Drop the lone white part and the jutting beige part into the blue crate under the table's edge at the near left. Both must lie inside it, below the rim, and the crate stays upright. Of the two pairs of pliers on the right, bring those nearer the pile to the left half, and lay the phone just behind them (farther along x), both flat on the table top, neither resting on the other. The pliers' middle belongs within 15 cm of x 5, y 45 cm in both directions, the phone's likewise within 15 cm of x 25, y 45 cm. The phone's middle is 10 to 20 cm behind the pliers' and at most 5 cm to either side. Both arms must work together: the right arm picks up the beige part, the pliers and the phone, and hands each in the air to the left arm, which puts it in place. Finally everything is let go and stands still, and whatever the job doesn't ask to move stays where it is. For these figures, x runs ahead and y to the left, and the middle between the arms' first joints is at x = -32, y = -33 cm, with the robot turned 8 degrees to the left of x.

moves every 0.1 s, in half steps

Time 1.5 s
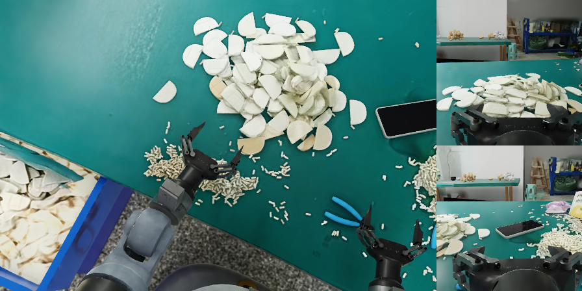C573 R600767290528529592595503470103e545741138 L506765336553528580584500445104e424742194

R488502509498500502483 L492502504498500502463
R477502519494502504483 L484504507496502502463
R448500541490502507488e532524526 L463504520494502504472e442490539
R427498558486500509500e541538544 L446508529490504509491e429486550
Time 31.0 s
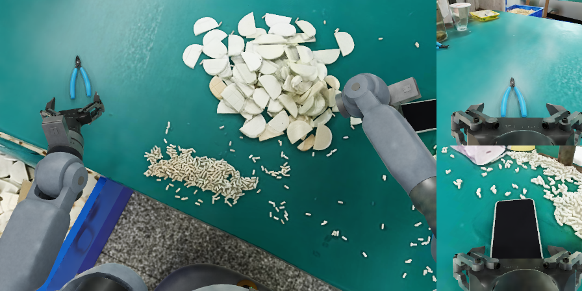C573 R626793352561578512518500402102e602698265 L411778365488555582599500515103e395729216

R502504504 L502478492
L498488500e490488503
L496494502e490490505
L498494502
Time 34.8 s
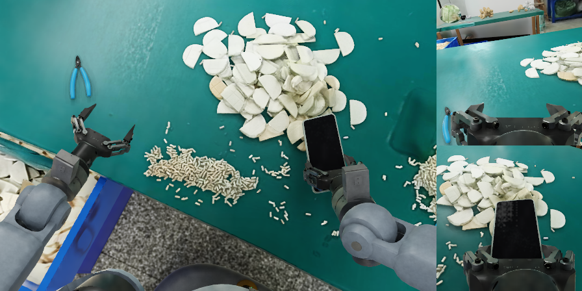C573 R561768320492575566598495518084e635671229 L442767348537544582586517452103e382699209

R421490513509446487490e493496516 L554488467506534508500e496480498
R425488516511446487490e491496517 L552488465506532508500
R427488518509448489490 L552486465506534508500
R427488518509448487490 L554486465506534508500
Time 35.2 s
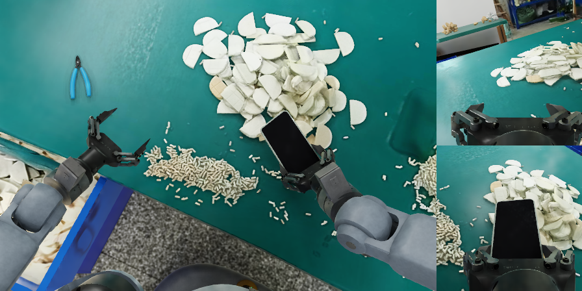C573 R544766322471573563582485555084e633669235 L454764341554542573570524433103e380694210

R429488520511446487490 L552488467508534508500
R427490518511446487490e476484539 L554488467506534508500
R431488522511448487490e472486542 L550490467506532508500
R427486522511448487490 L554486467508534508500
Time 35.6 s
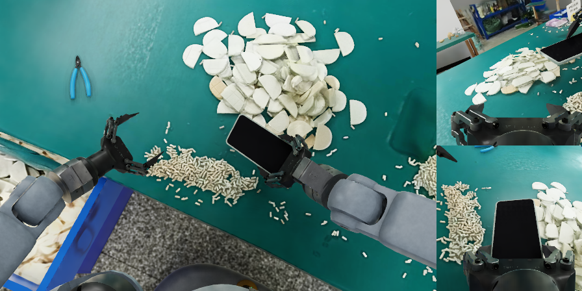C573 R528766324454572552551474582084e627665244 L466761334569542559550532420103e378691215

R427484524511448487490 L554488465506534508500
R427488522511446487490 L554486467506534508500
R429488524511446487490 L554488469506532508500
R429488524511448487490e447494553 L554490471506532508500e494502538
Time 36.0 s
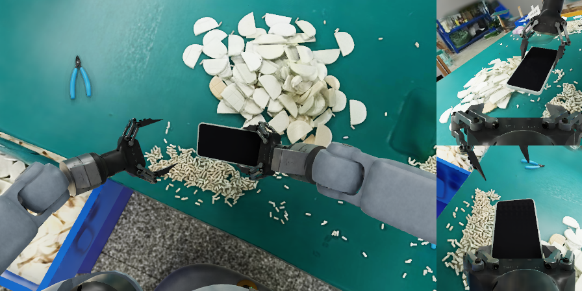C573 R512764327443574535512465593084e616660255 L478758327579544543527539412103e376689223

R437488526511454489490e452504545 L557498483504524506500e495508546
R439488523510460493490 L558506497504516502500
R459490518506472494490 L556518505502510502500
R475488515506482496490 L551526515
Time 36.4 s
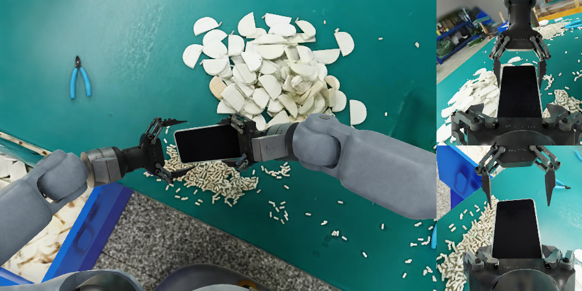C573 R501764329440576523485461591084e607660263 L490760327582544536517541411103e375690235

R489488513504492500490e502518502 L541524516
R494492506e512526495 L533522512
R498494504 L519516509
R498492504 L508510504
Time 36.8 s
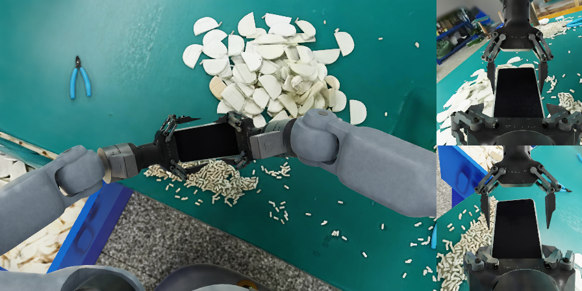C573 R500763330439576522484461591084e608663263 L496763329582544536516542411103e375690246

R498492504 L502506502
R498494504e506508498
R500496504e504508498
hold
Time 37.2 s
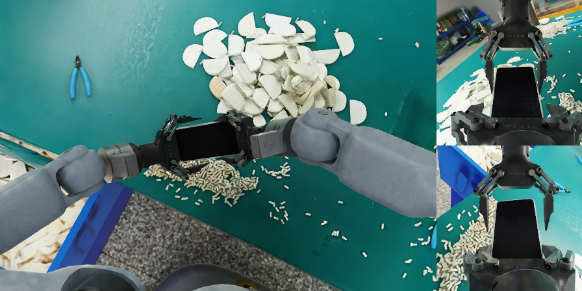C573 R500763330439576522484460590084e608664263 L496763329582545536516541410103e375689247

hold
hold
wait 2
L500500500500500500460
L500500500500500500460
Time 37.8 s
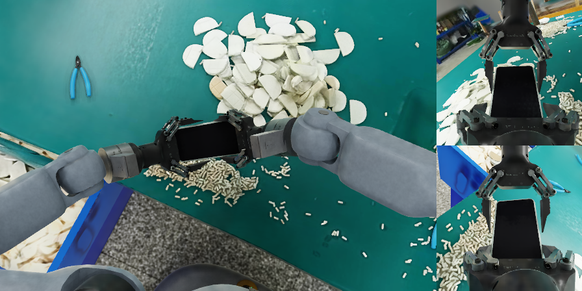C573 R500763330439576522484460590084e608664263 L496763329582545536516541410088e375689247

L500500500500500500460
L500500502500500500460
L500500502500500500460
L498500500500500500460
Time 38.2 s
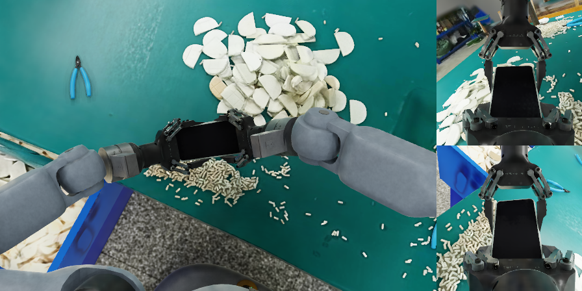C573 R500763331439576522484460590084e608664263 L496763329582545535516541410082e375689247

hold
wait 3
R498500498500500498520
R500498498500500498520
R508488496500500500518 L486502503
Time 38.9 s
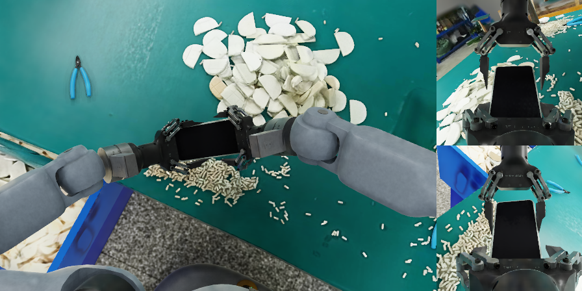C573 R500762330439576522483460590099e609663262 L495764329582545535516541410082e375690246

R520482493500500500506e525504481 L476500503500498498490
R535466486e540496466 L455506527498484496490
R545456477 L440510543496474494490
R556456467 L430514572491460490490
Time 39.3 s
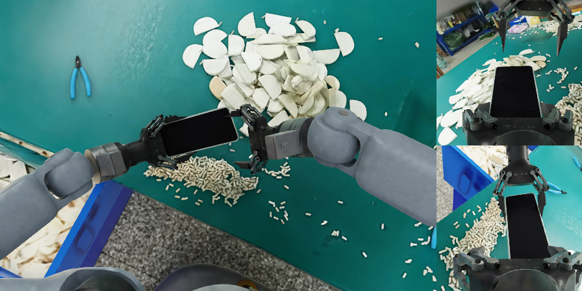C573 R508754327439576523484460590102e616661255 L485766336578543546531537412082e375692240

R562462456 L427518592489450489490
R565480442 L428518600489448489490
R564492434e558504425 L428518602489446489490e512550495
R556498437e552512429 L428516604489444489490e516560501
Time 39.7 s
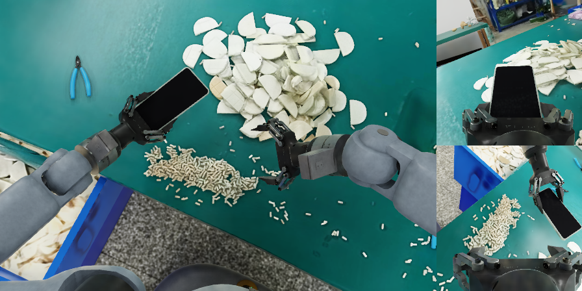C573 R521749316439576523483460590102e627658242 L468771357557543569566526429082e377700238

R547496445 L432514604489446487490
R532498462 L434514606491446486490
R523502475 L430516606491446488490
R511504485 L432514604489446489490
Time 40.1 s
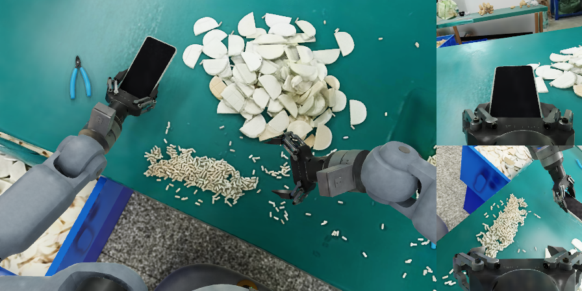C573 R527748310439576523483460590102e632658233 L453776378529547584591514461082e382714244

R508506494 L430510608491446488490e556598541
R504506498 L434510608491446486490e569602550
R504506498 L430514608491444486490
R504506498 L440516602493454490490
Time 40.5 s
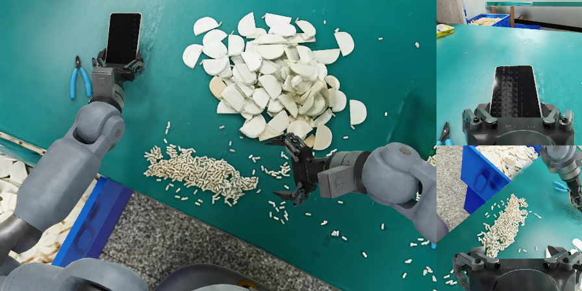C573 R527748309439576523483460590102e632658232 L438780399499552585600504498082e396732254

R504506498 L449526589493462490490
R504506498 L462536568496474494490
R504506498 L477542551498486496490
R502504500 L486542531498494498490e516500531
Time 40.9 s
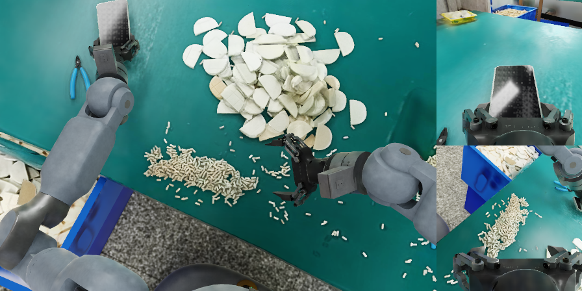C573 R527748309439576522483460590102e632658232 L431788411488555582599500514082e406739265

L493534520e505496522
L495520512
L498512506
L500504504
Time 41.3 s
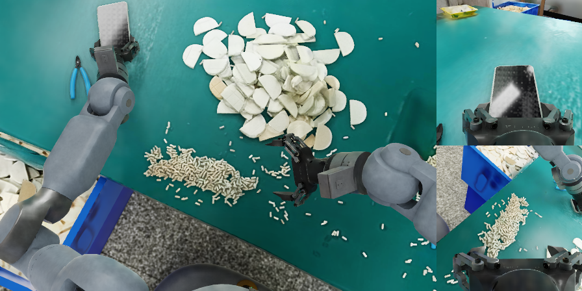C573 R527748309439576522483460590102e632658232 L430793413487556582599500515082e407739267

L502500504
hold
hold
hold
hold
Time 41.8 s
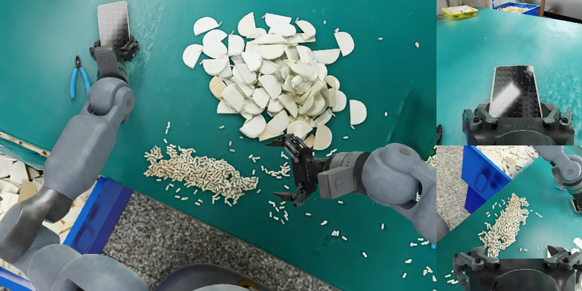C573 R527749309439576522483460590102e632658233 L430793413487555582599500515082e408739267

L502500500502500500522
L502500500500500500522
L500500500500500500519
L500500500500500502506
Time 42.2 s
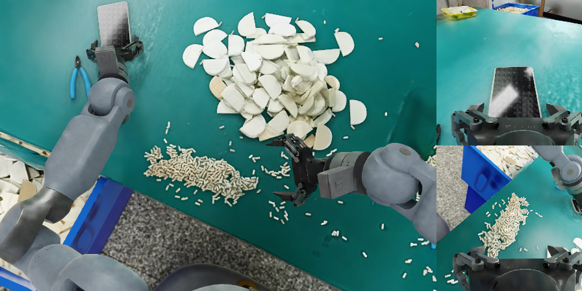C573 R527749309439576522483460590102e632658233 L431793413487555583599500515103e408739267

hold
hold
hold
L498496498
L500492494
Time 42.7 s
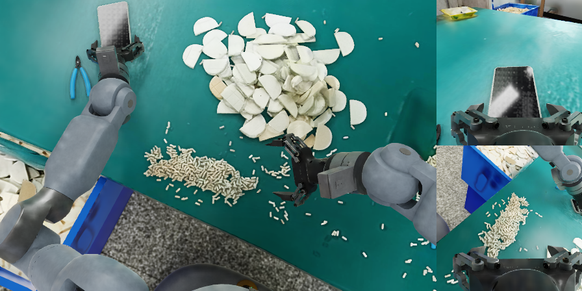C573 R527749309439576522483460590102e632658233 L431793413487555582599501515103e407739267

L503478482
L502464470
L509448449
L512440431
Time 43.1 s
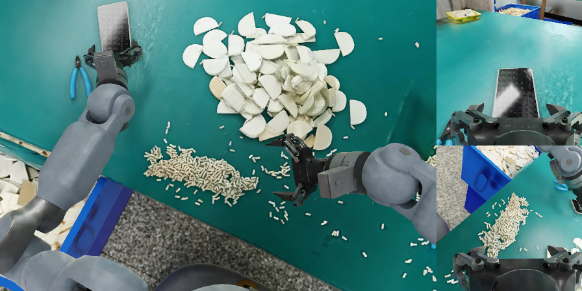C573 R527749309439576522483460590102e632658233 L431786405486555582599501516103e403737261

L519438417
L521438407e452468439
L525440402e452462439
L525438402
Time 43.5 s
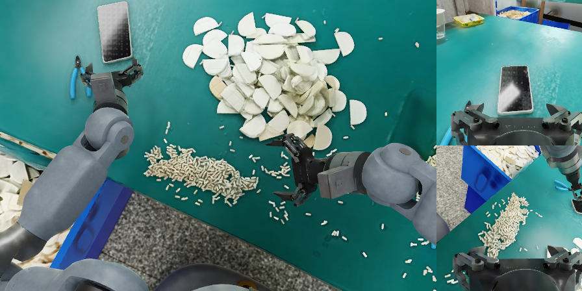C573 R527749309439576522483460590102e632658233 L434775386486555582599501516103e395732249

L523446415
L522454425
L515468447e478474469
L510480465e479472485
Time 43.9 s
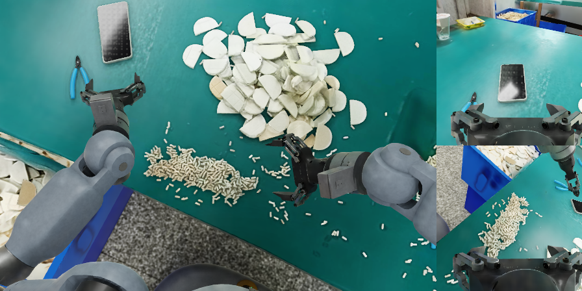C573 R527749309439576522483460590102e632658233 L437767372487555582599501515103e391728240

L503488486
L502496496
hold
hold
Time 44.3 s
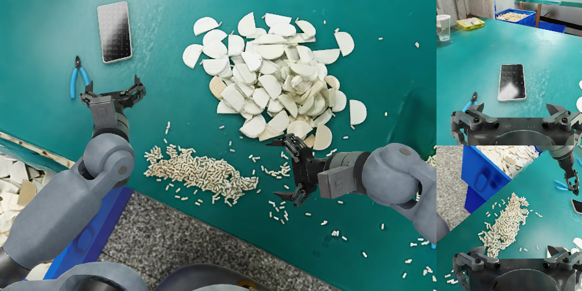C573 R527749309439576522483460590102e632658233 L437766371487555582599501515103e390727239

hold
hold
hold
hold
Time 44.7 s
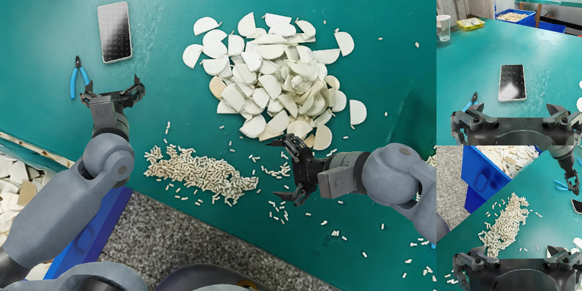C573 R527749309439576522483460590102e632658233 L437766371487555582599501515103e389727239

hold
hold
hold
hold
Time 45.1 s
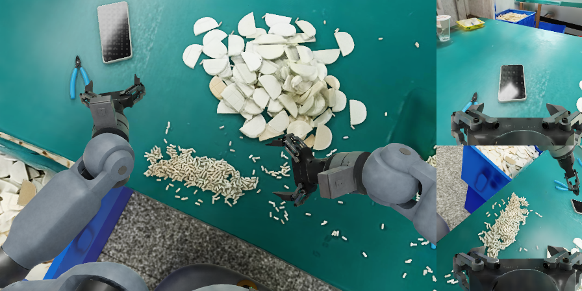C573 R527749309439576522483460590102e632658233 L437766371487555582599501515103e389727239

hold
hold
hold
hold
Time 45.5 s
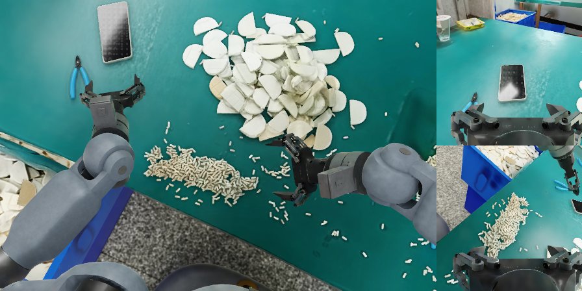C573 R527749309439576522483460590102e632658233 L437766371487555582599501515103e389727239

done
